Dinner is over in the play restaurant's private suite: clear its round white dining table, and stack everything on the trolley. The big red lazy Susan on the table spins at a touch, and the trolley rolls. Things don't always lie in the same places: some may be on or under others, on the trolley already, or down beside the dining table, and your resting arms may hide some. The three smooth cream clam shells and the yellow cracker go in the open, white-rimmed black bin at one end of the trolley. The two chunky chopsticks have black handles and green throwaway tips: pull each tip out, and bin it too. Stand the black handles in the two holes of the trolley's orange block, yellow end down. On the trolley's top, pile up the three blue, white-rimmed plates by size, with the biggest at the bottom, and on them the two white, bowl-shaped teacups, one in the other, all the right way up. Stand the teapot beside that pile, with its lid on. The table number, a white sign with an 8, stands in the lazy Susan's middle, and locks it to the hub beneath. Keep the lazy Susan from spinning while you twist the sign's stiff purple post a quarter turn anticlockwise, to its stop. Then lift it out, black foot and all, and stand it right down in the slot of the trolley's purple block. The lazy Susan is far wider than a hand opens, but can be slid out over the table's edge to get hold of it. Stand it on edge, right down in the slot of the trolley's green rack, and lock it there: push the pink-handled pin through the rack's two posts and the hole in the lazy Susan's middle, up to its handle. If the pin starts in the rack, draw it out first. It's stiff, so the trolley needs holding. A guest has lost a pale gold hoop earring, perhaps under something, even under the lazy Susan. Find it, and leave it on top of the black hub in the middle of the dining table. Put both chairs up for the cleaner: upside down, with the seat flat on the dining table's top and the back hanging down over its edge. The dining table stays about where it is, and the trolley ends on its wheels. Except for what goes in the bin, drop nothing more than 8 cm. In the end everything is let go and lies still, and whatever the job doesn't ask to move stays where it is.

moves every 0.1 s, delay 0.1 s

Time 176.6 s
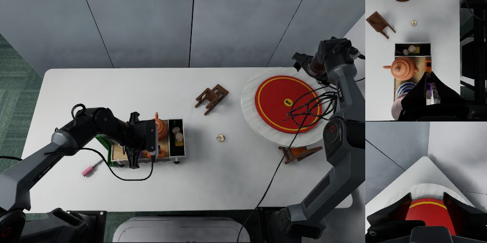C566 R614669374528591531577498437075 L478674305542591503506501400010

L500500500
L499500500
L499499499
hold
L499498499
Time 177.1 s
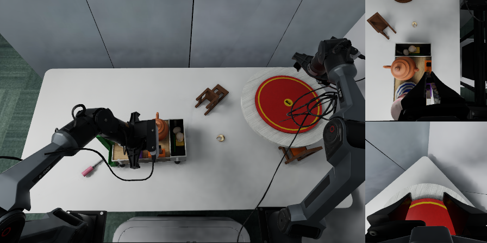C566 R614669374528591531577498437075 L478674305542590503507500400010

L498496499
L496496500500502502491
L494496500500503503491
L496496500500503503491
L497496500
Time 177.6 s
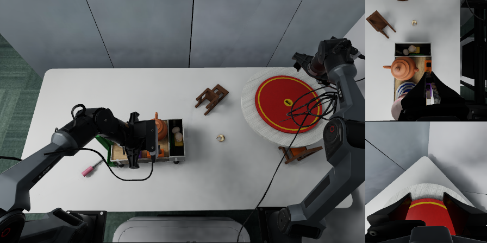C566 R614669374528591531577497437075 L477674305541591503506501400010

L499496500
L500496500
L500496500
L500496500
L500496500
